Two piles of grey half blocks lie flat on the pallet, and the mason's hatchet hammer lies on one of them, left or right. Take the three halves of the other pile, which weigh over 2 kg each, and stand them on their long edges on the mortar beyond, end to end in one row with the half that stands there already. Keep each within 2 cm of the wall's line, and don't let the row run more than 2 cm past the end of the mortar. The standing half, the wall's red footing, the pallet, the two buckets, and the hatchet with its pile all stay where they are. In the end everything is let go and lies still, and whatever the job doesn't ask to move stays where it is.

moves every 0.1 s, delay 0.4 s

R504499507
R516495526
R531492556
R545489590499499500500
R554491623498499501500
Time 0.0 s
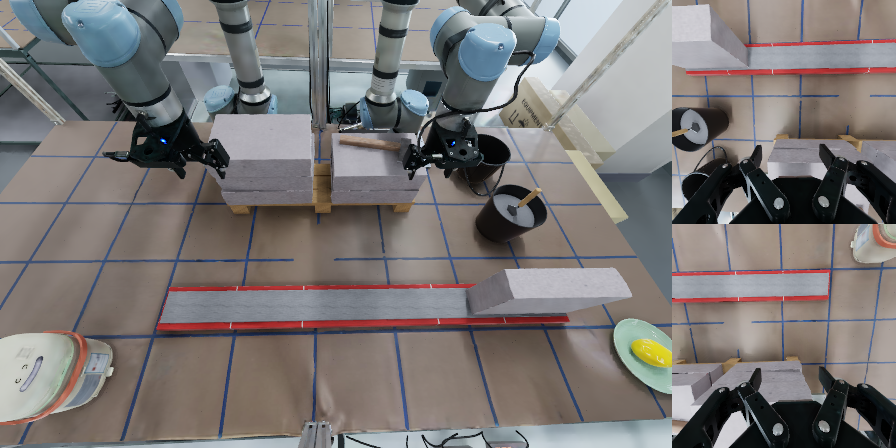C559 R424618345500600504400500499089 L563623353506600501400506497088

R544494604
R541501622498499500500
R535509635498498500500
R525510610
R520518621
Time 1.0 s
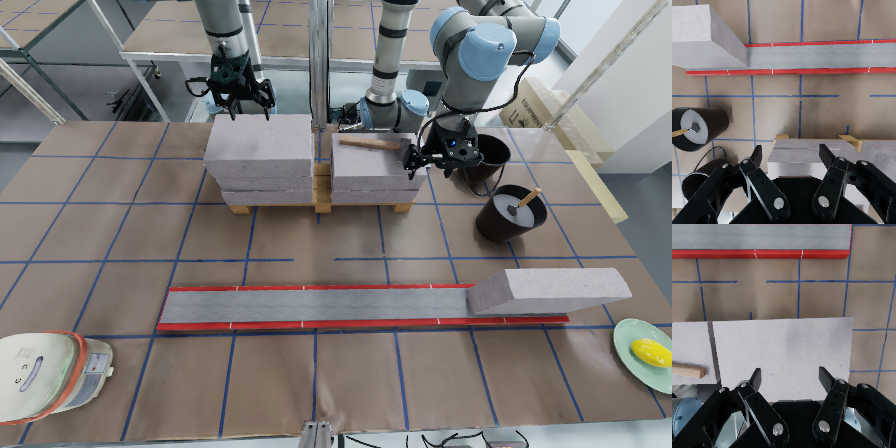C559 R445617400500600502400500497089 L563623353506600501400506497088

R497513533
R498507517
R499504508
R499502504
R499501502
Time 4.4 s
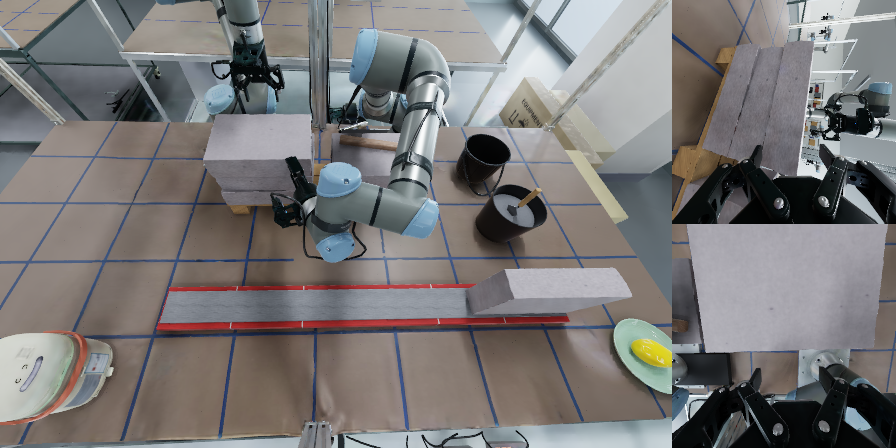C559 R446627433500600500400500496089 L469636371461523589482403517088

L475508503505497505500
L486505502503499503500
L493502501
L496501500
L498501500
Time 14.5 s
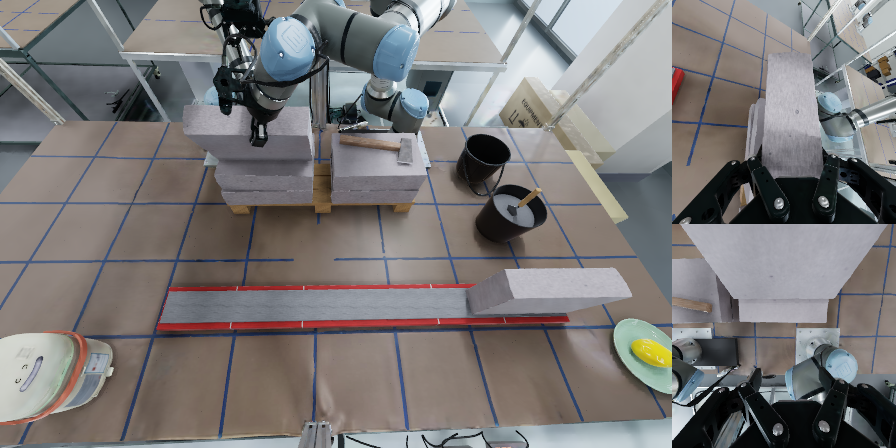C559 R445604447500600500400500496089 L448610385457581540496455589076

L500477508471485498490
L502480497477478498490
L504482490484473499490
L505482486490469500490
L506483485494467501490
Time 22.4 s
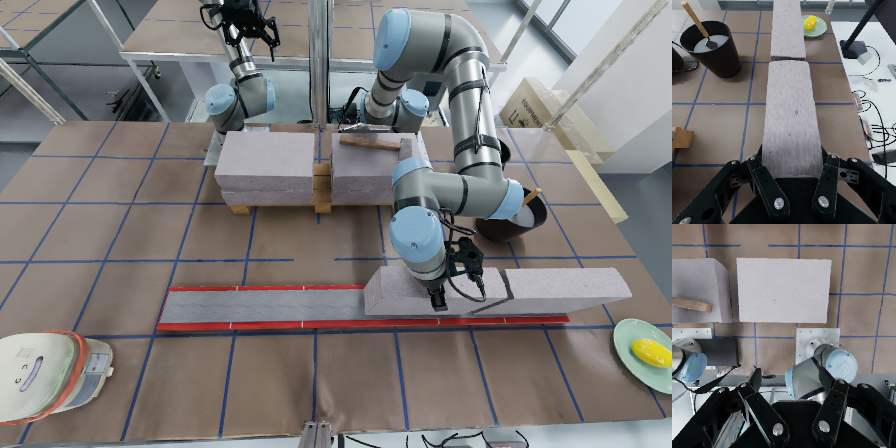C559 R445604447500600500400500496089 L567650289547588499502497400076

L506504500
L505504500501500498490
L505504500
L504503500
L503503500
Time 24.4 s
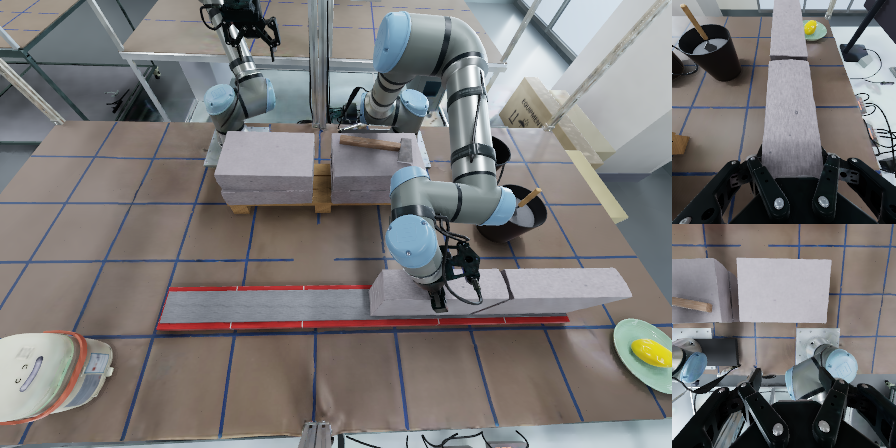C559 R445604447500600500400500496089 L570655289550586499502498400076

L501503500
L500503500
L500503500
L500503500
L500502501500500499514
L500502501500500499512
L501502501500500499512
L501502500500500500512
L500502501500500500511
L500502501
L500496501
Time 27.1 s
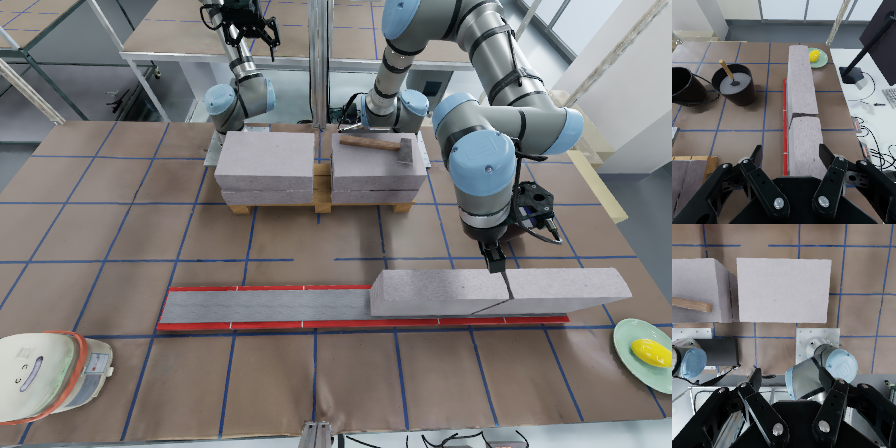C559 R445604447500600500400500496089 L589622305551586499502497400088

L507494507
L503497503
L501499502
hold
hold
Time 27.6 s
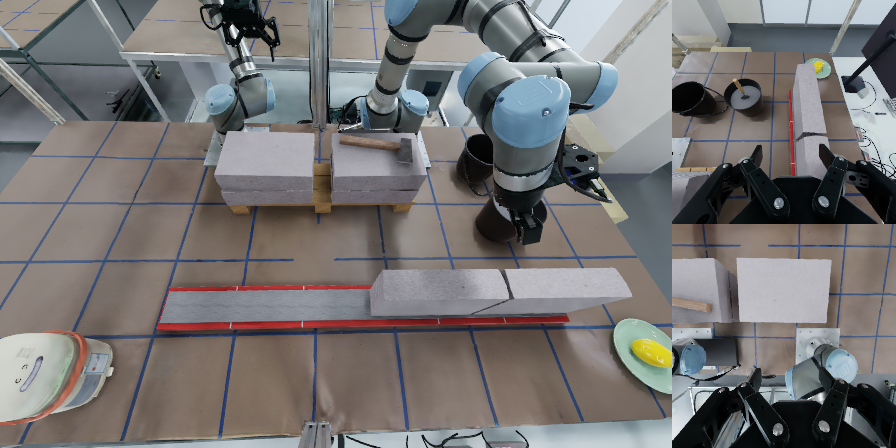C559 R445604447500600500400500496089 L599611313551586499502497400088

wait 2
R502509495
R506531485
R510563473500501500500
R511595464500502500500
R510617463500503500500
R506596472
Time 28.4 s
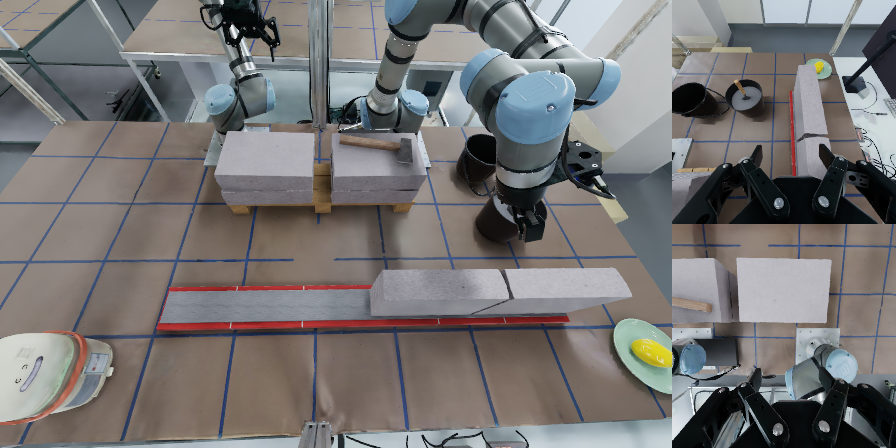C559 R445604446500600500400500496089 L600611314551586499502497400088

R502593479
R500574486500502500500
R499552491
R499533495
R500518498
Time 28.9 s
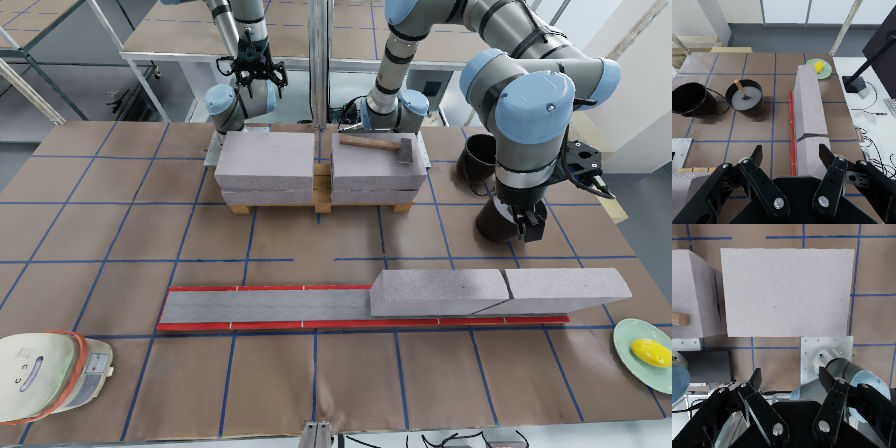C559 R448630437500600500400500498089 L599611314551586499502497400088

R500509499
R500504499
hold
hold
hold
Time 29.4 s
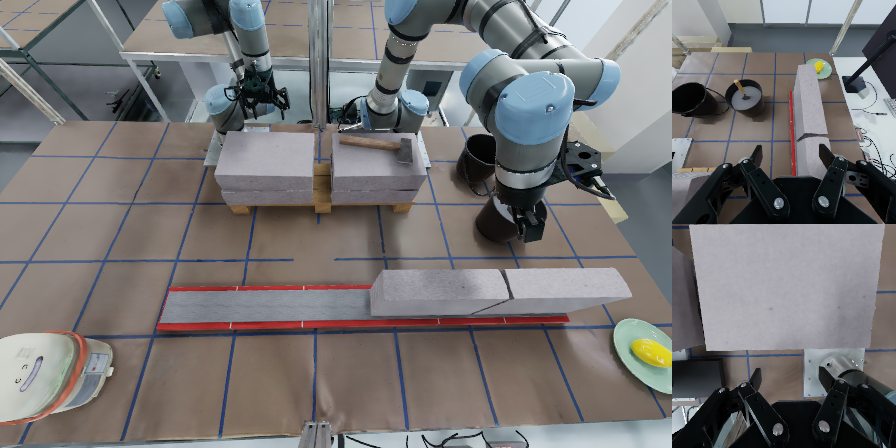C559 R448645434500600500400500500089 L599611314551586499502497400088

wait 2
R500505501
R500511501
R500517501
R500522501
R500524501
R500524501
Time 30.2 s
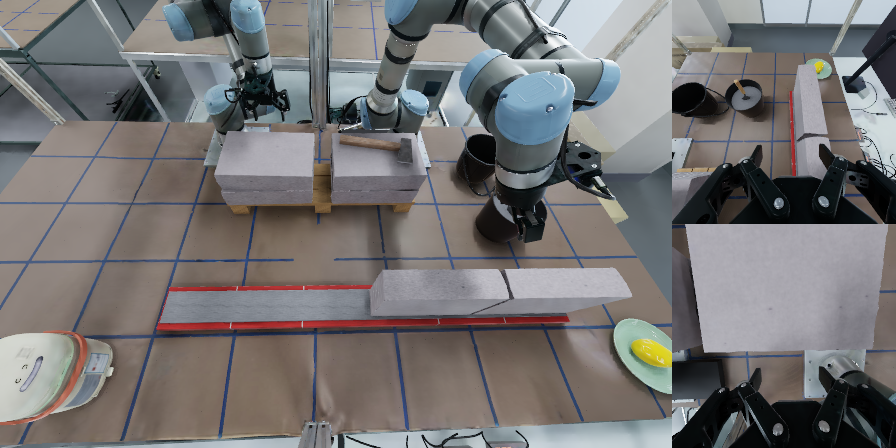C559 R448646434500600500400500500089 L599611314551586499502497400088

R500525501
R500525501
R500519496
R500513491
R500508486
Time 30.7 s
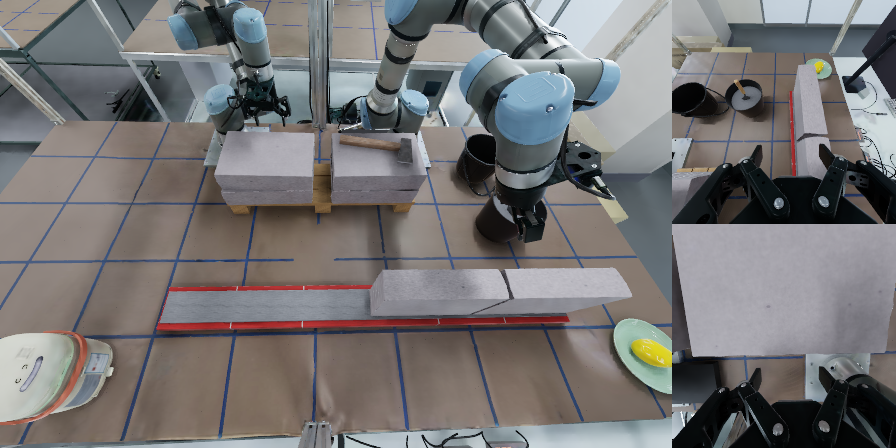C559 R448652434500600500400500500089 L599611314551586499502497400088

R500504483
R500502481
R500501481
R501500480
R501499478
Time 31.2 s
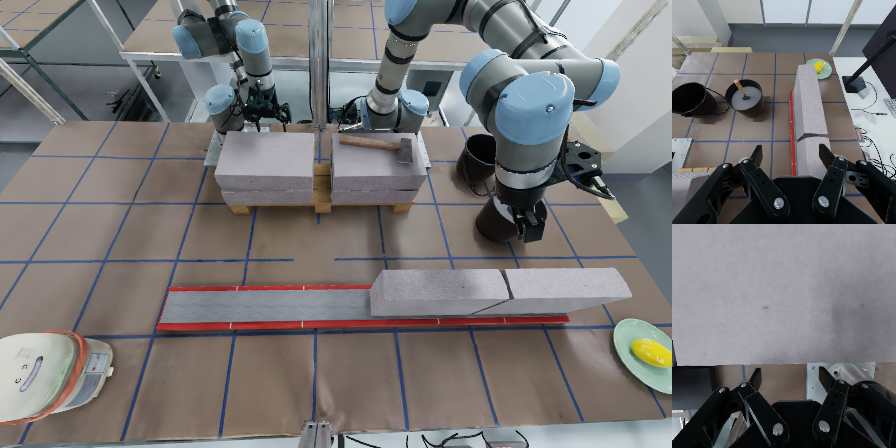C559 R448657433500600500400500500089 L599611314551586499502497400088

R501499478
R500499478
R500499479
R500499479
R500499479
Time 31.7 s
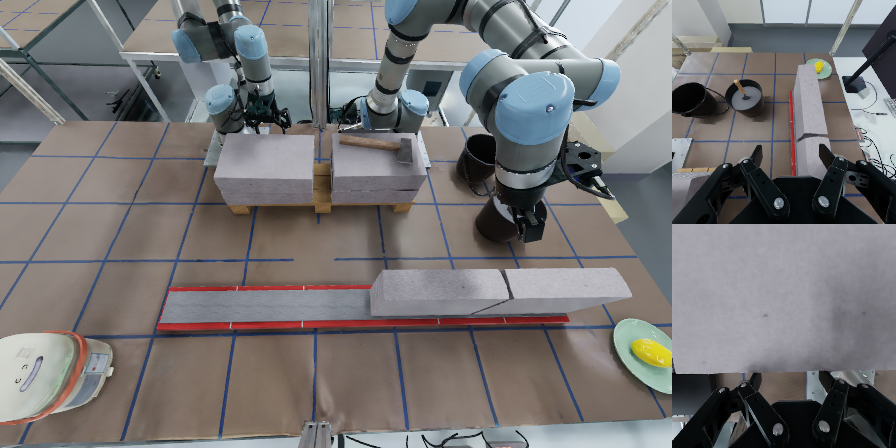C559 R448658427500600501400500500089 L599611314551586499502497400088

R500499479
R501499478
R501499478
R501499481
R500499485
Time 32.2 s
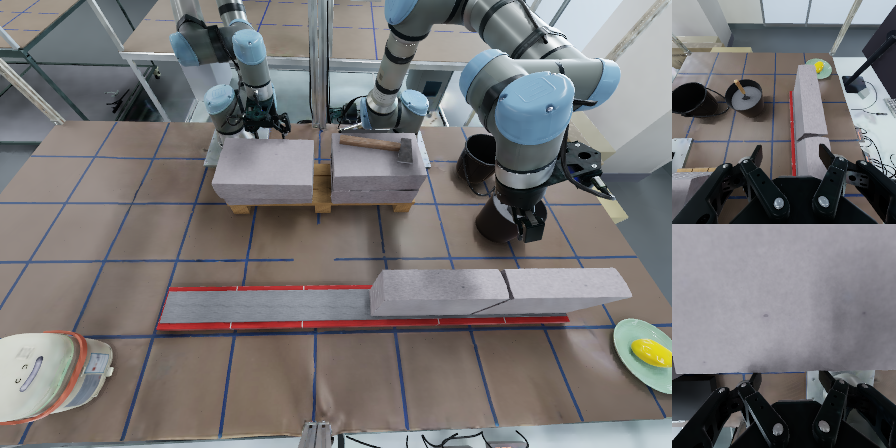C559 R448658421500600501400500500089 L599611314551586499502497400088

R500498492
R500497498
R500480503
R500463505
R500459501
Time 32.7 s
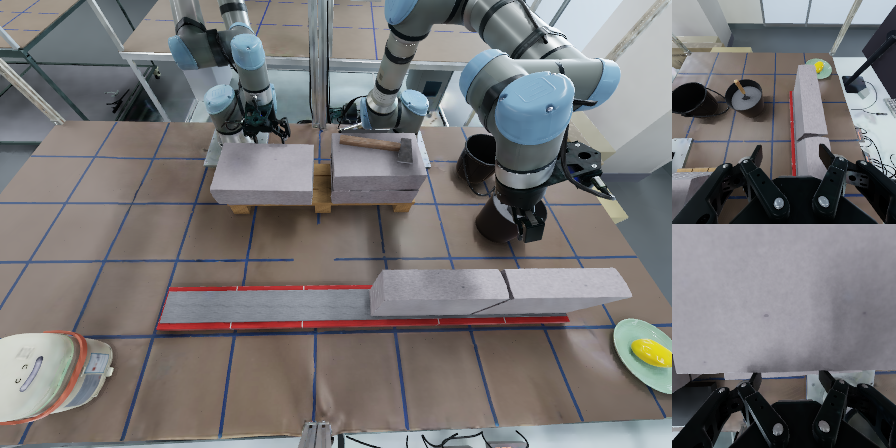C559 R448658416500600501400500500089 L599611314551586499502497400088

R500460496
R501456476503496494500
R502452457508492488500
R502446440512488482500
R502442430515485478500
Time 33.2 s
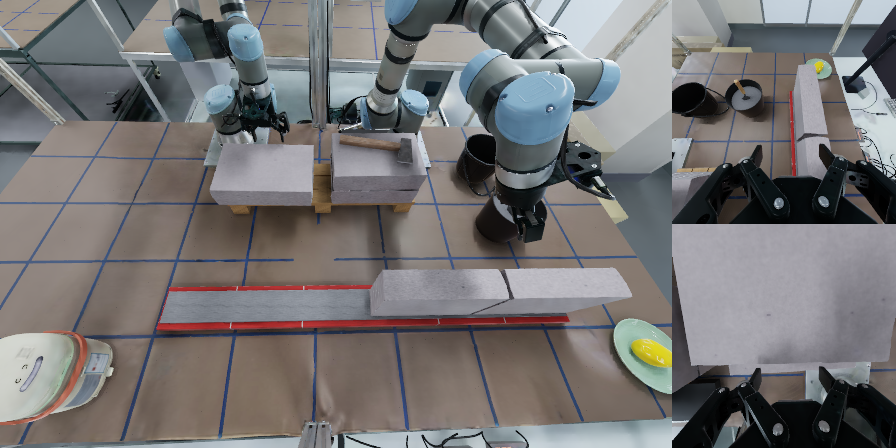C559 R448651416500600501400500500089 L599611314551586499502497400088

R501454443512488482500
R501453440512487481500
R501451438513487480500
R502446431514485479500
R501457445511489483500
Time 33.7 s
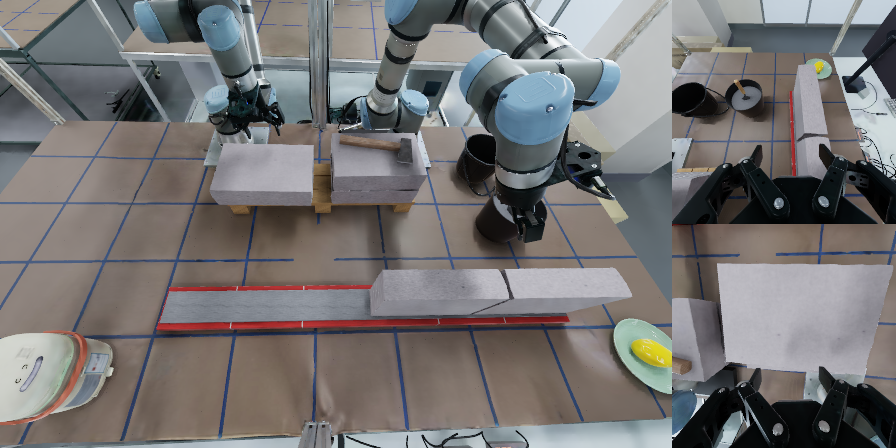C559 R449637403512599510401513491089 L599611314551586499502497400088

R501454442512488482500
R501452439513487481500
R502446432515486479500
R501457445512488483500
R501470461508492488500
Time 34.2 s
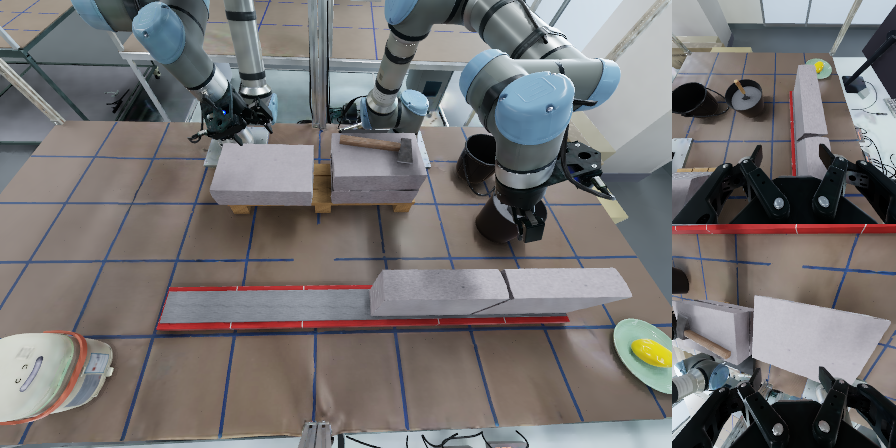C559 R449622385528592526408534481089 L599611314551586499502497400088

R500484478505495493500
R500492489502498496500
R500496495
R500498497
hold
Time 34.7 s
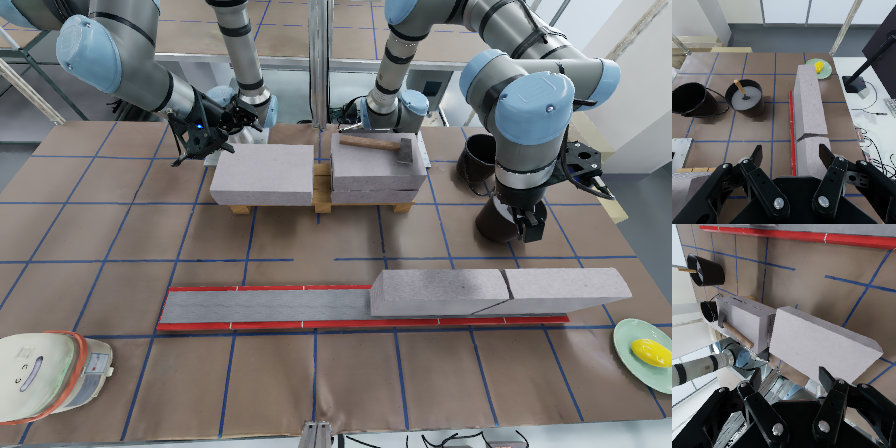C559 R449609368540582541418552476089 L599611314551586499502497400088

hold
hold
hold
R500503500501499500500
R500510498503496498500
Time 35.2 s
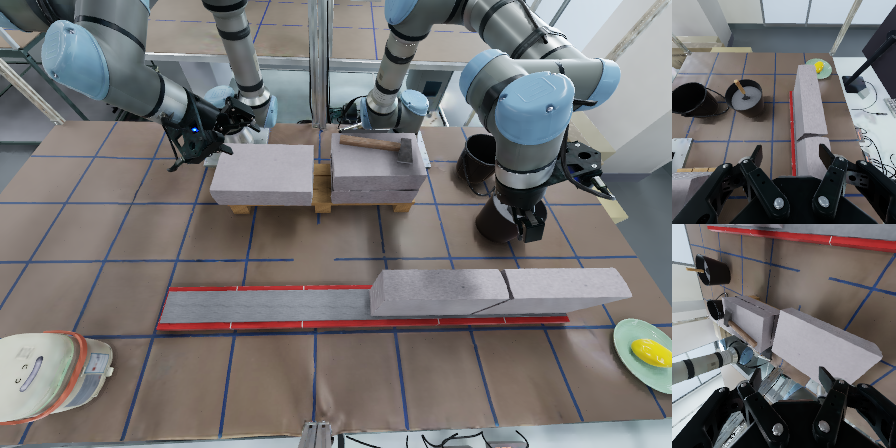C559 R449607366542580543420555475089 L599611314551586499502497400088

R500521496507491495500
R500534493511485492500
R500545490515480487500
R500556488519475482500
R500565488523473477500
R500572489526472473500
R500575491527473469500
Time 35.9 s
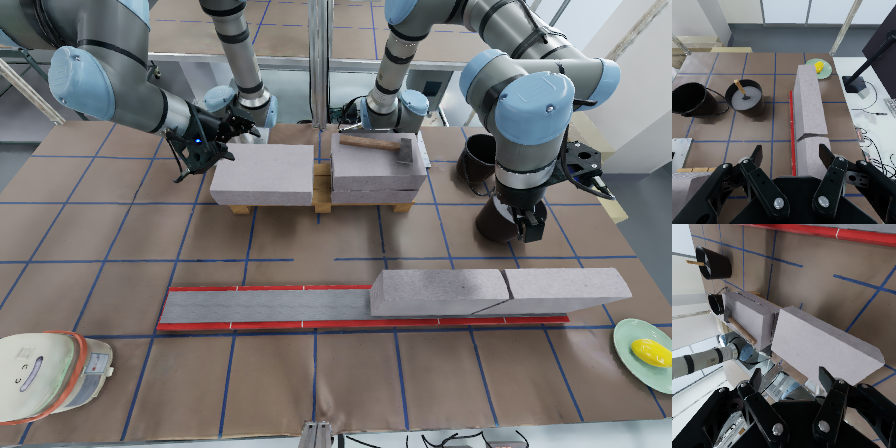C559 R449612365542576549424559473089 L599611314551586499502497400088

R500576493528475466500
R500575496528478464500
R500572498527482464500
R501566499526485465500
R501558501523489469500
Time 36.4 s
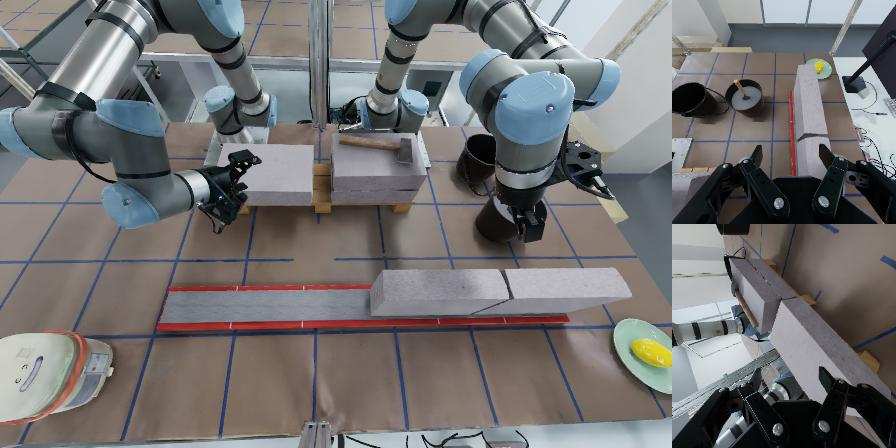C559 R449631361540552576449581472089 L599611314551586499502497400088

R501547501519493474500
R501535501514495481500
R500522501510497487500
R500513501506498493500
R500506501503499496500
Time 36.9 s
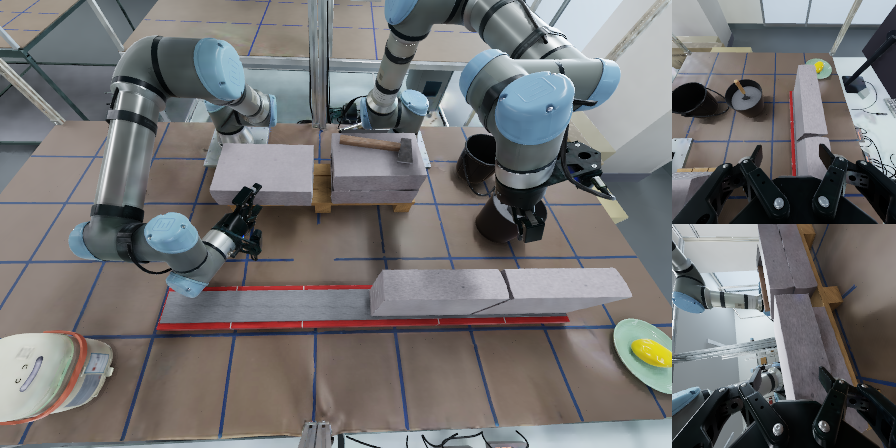C559 R449652360536514592486598490089 L599611314551586499502497400088

R500503501
hold
hold
hold
hold
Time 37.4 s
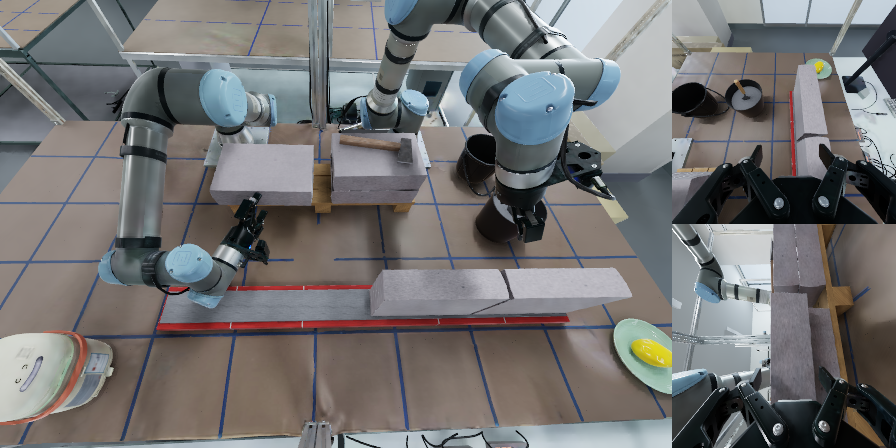C559 R449659361534501594499600500089 L599611314551586499502497400088

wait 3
R500500505
R500500511
R500501516
R500499520
R500499521
R500499522
R499500522
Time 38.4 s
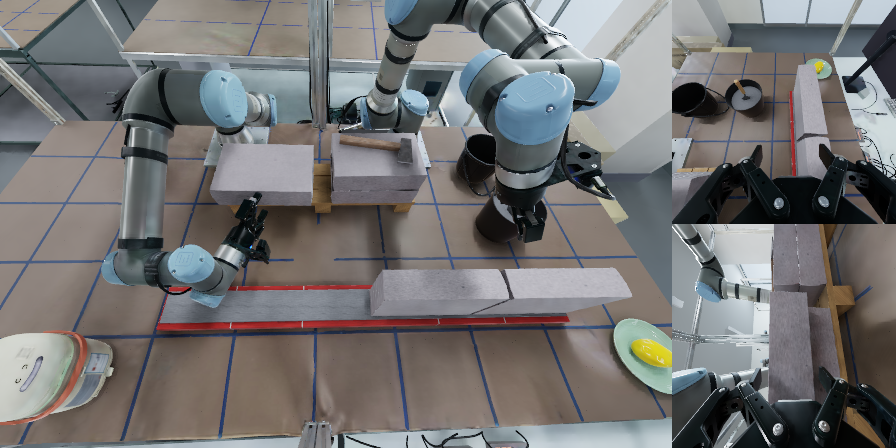C559 R449660362534500594500600500089 L599611314551586499502497400088

R499500523
R499500523
R499500523
R499499517
R499499511
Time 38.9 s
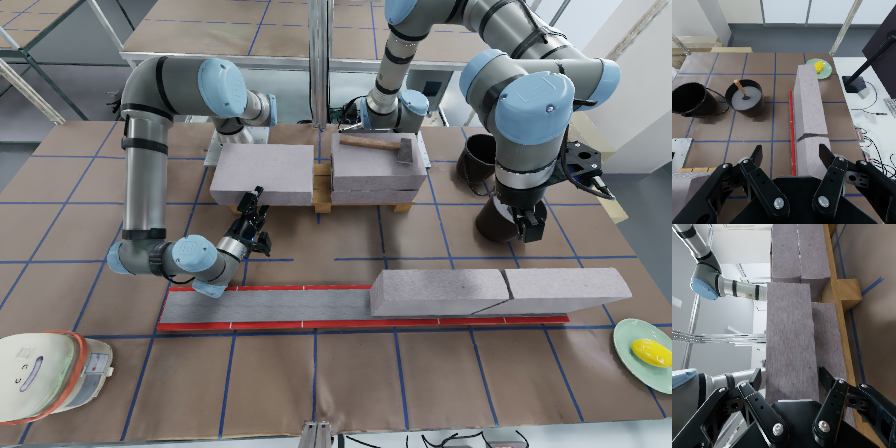C559 R449660368534500594500600500089 L599611314551586499502497400088

R499499506500500500462
R499499503500500500462
R499499501500500500462
hold
R500498500500500500474
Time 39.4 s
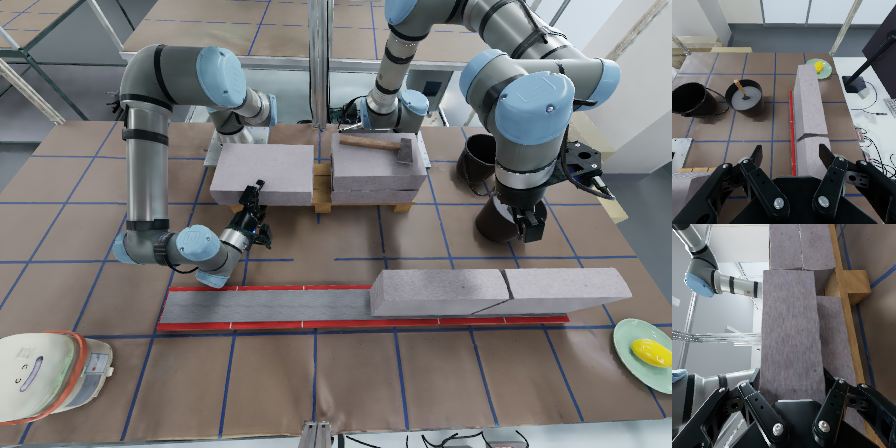C559 R449660374534500594500600500089 L599611314551586499502497400088

R500499500500500500474
R500499500500500500474
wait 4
R500499500
R500500499
R500500499
hold
R500495500496500500490
R500490501492500500490
R500479504483500500490
R500470507476500500490
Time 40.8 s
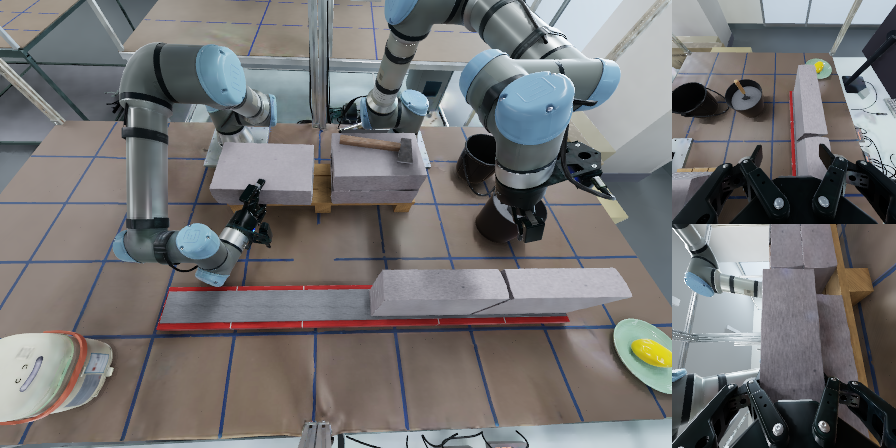C559 R449660375534500594500600500077 L599611314551586499502497400088

R500464509471500500490
R500460511468500499490
R500460513466500499490
R500460515465500499490
R500462517465500499490
R500464518465500499490
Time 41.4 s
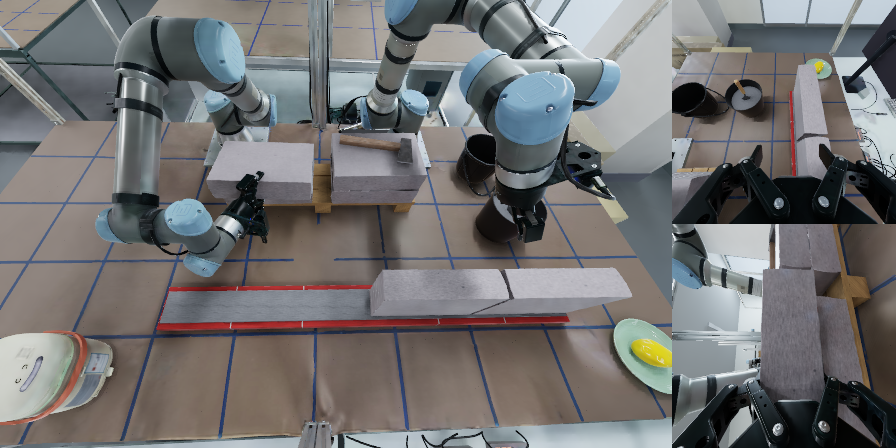C559 R449653376534517593500598483077 L599611314551586499502497400088

R500467519465500499490
R500469520465500499490
R500475520469500499490
R500481521473500500490
R500485521477500500490
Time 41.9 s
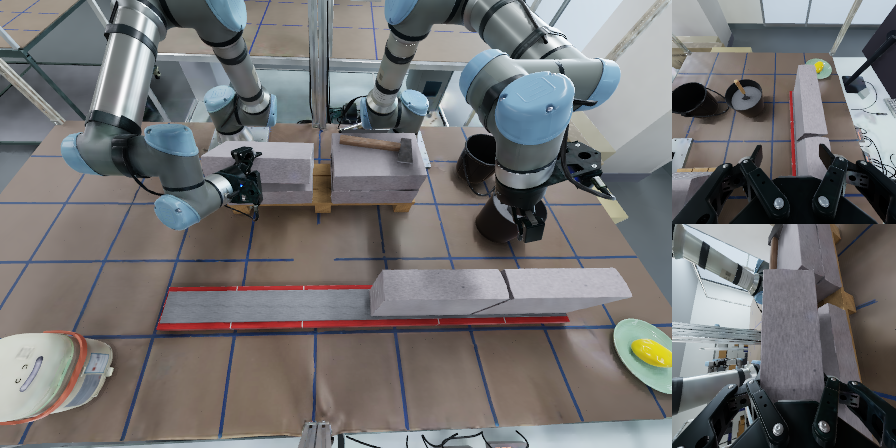C559 R449641380534548581500586449077 L599611314551586499502497400088

R500488521480500500490
R500492516485500500490
R500493517486500499490
R500494517486500499490
R500494519485500499490
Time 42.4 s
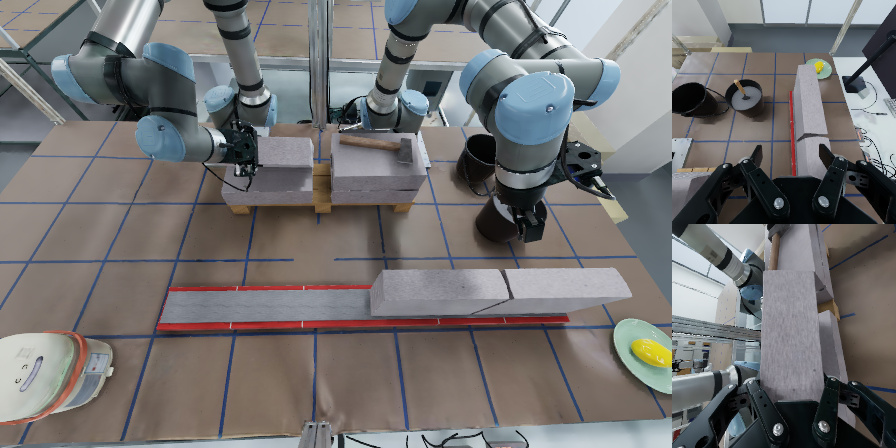C559 R449633386534571562501566425077 L599611314551586499502497400088

R500494520484501499490
R500495516487501500490
R500488523482500500490
R500481529477500500490
R500474537472500499490
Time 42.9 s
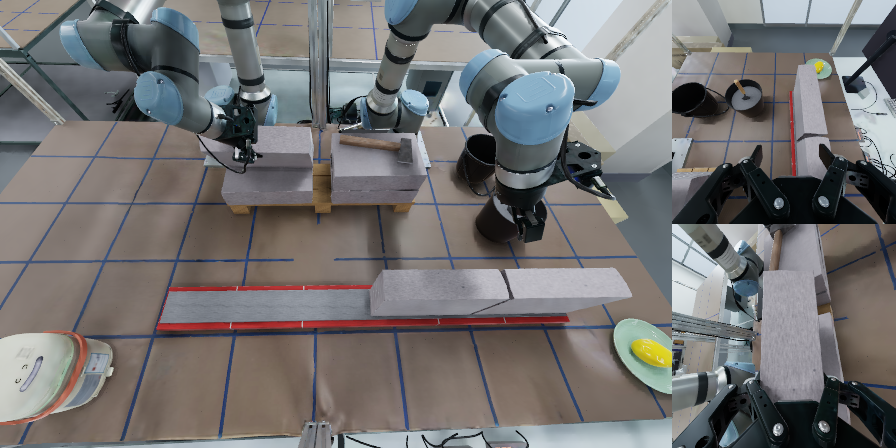C559 R449631392534579551501554416077 L599611314551586499502497400088

R500469542468500499490
R500472533466500499490
R501477521465500499490
R502482507471500499490
R504485496477500499490
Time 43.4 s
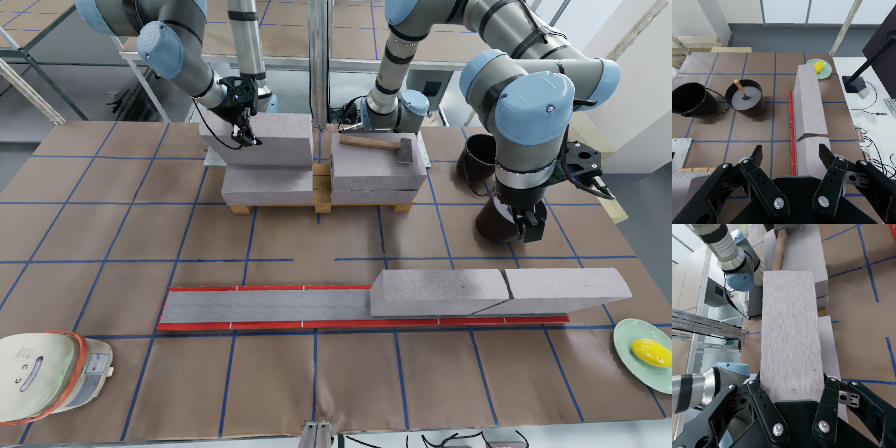C559 R449626400534588533500535406077 L599611314551586499502497400088

R504489493485500500490
R503493493491500500490
R503496495495500500490
R502498496497500500490
R501498497
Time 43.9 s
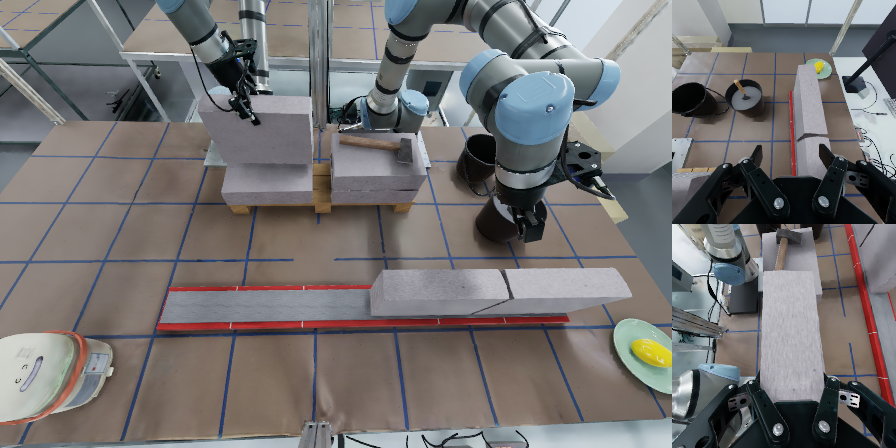C559 R449619407534594505500505400077 L599611314551586499502497400088

R501499497
R501499498
hold
hold
hold
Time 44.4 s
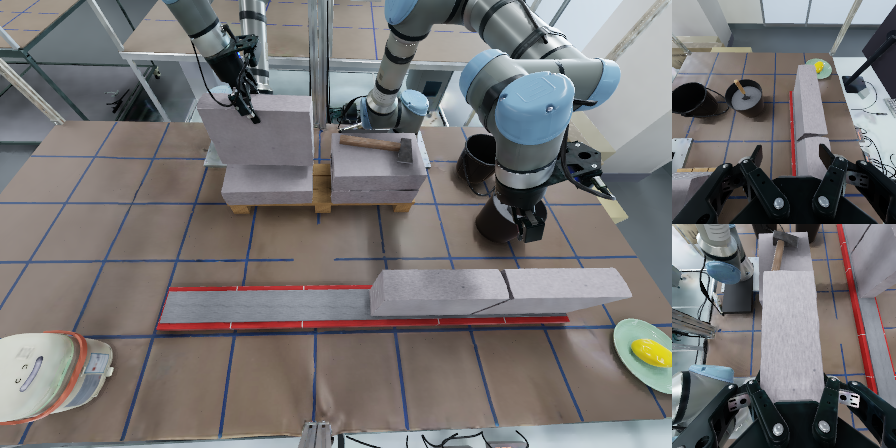C559 R449618405534594499500499400077 L599611314551586499502497400088

hold
hold
R500499498
R500495489
R502489476
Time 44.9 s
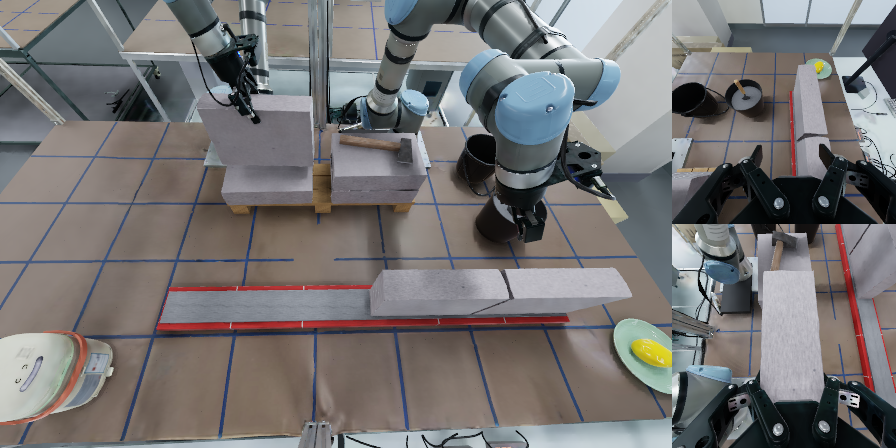C559 R450618405534594499500498400077 L599611314551586499502497400088

R504483458
R506478439
R510476421
R514477404501499500490
R519482388
R525490375
R521496400
R526505393
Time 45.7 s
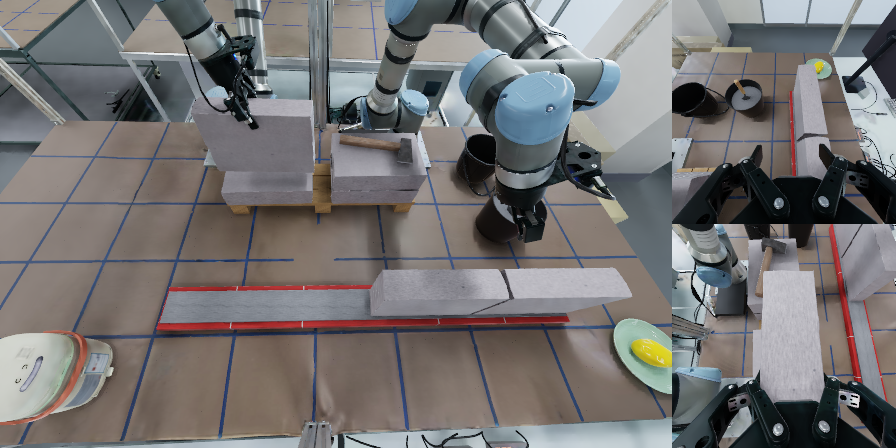C559 R451613391534594499500499400077 L599611314551586499502497400088

R532516387
R540528374501500500490
R533526399
R539537396
R543548397
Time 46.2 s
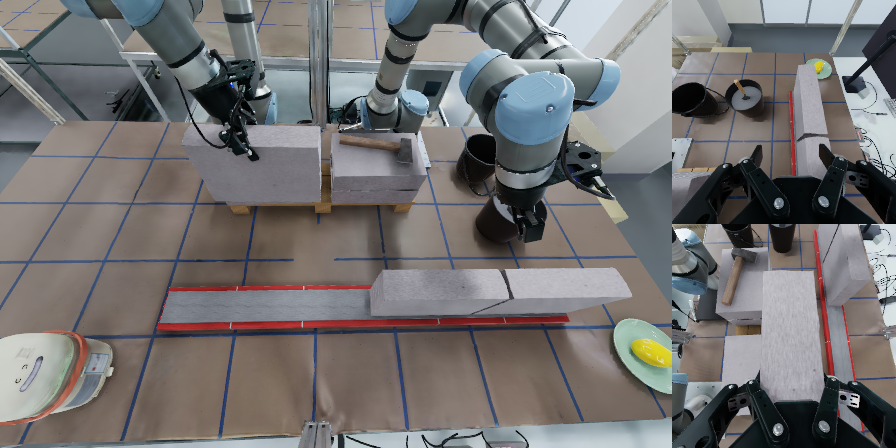C559 R457610359534594500501500400077 L599611314551586499502497400088

R550560392501499501490
R540551415
R543558419
R543562426
R544566429
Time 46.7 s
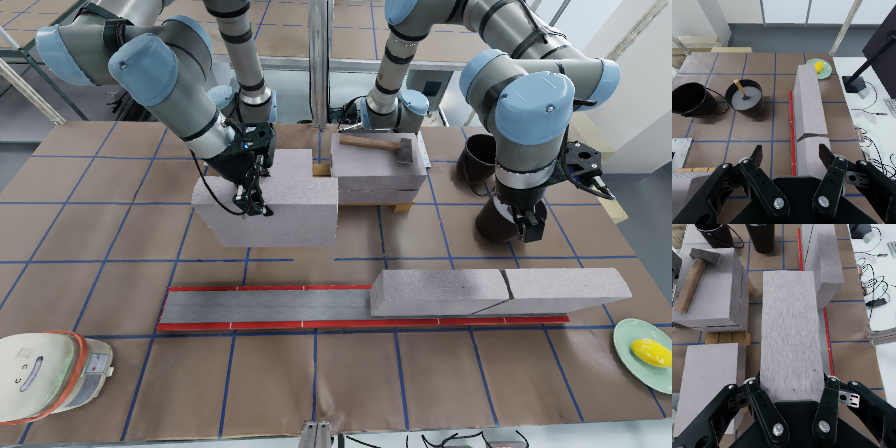C559 R468619326534594501501501400077 L599611314551586499502497400088

R542565436
R536558448
R528544462
R518529476
R510516486
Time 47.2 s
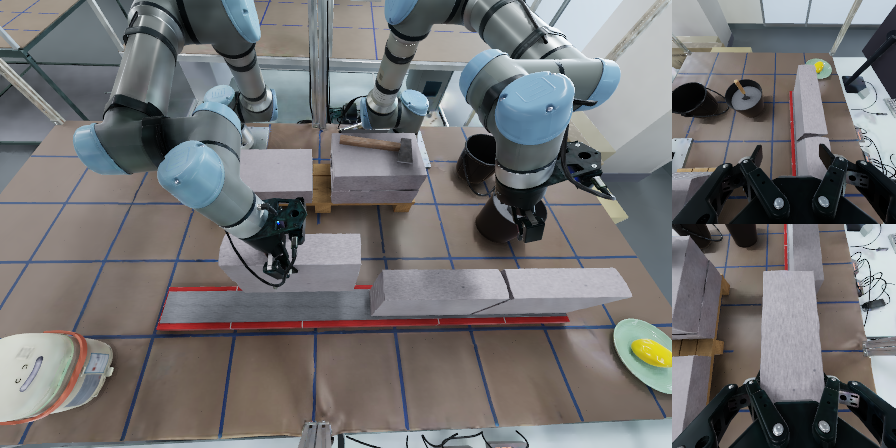C559 R481638301534594503502502400077 L599611314551586499502497400088

R505508492
R502503496
R501500497
hold
hold
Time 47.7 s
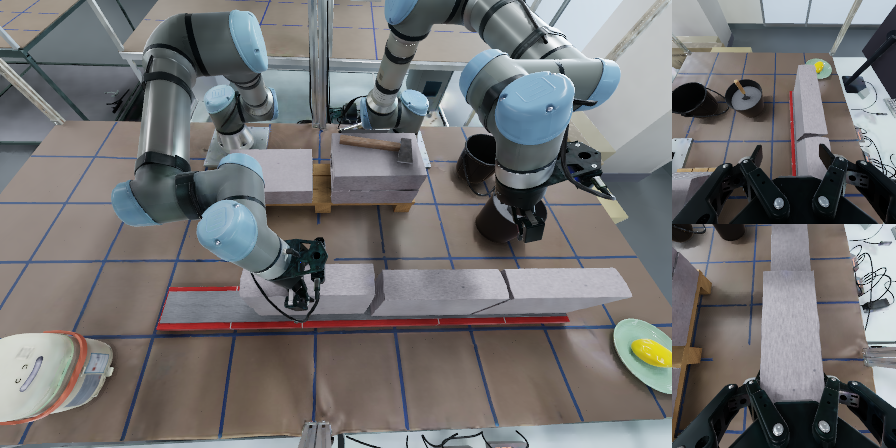C559 R489650290534594503502502400077 L599611314551586499502497400088

hold
hold
hold
hold
R502502501
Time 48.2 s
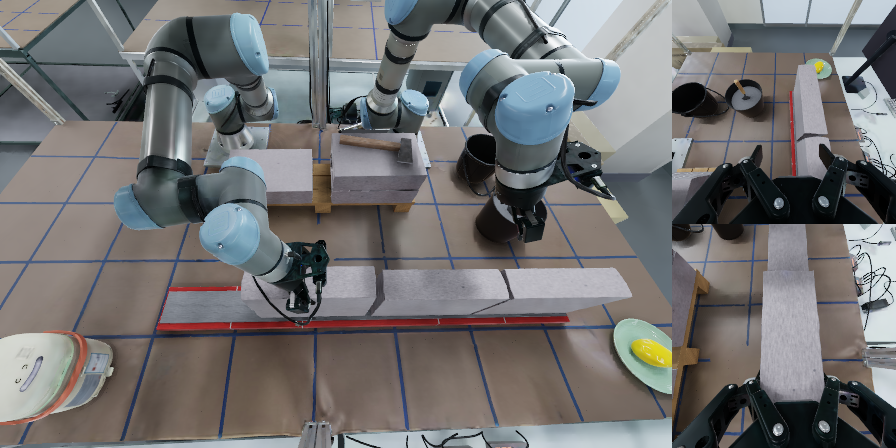C559 R489651289534594502502502400077 L599611314551586499502497400088

R504505501
R505505501501500500490
R506507501
R506508501
R507508500
R506506500
R506506499
R505505499
R505505499
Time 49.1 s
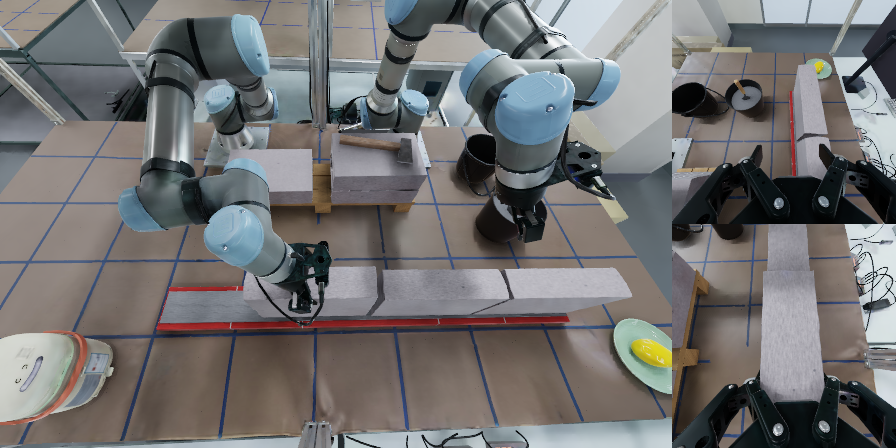C559 R491652289533594503502502400077 L599611314551586499502497400088

R505505499
R505505500501500500490
R504504500
R503504500
R502504500
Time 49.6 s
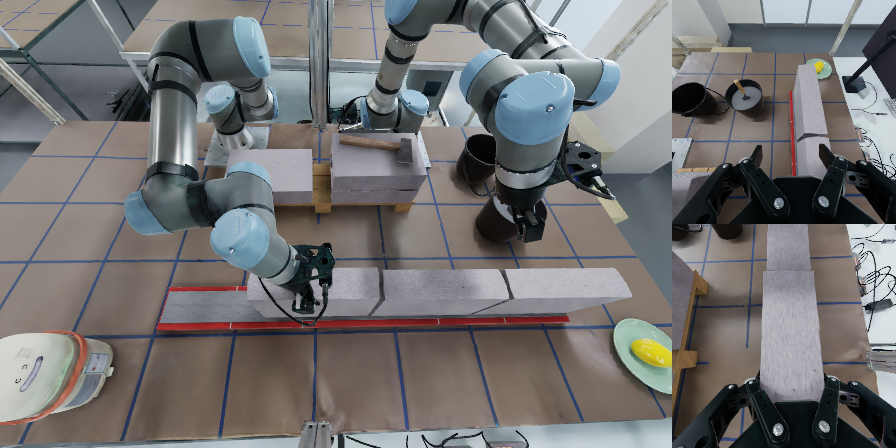C559 R492654289533594503502502400077 L599611314551586499502497400088

R501504500
R501505500
R501505500
R501504500
R501505500
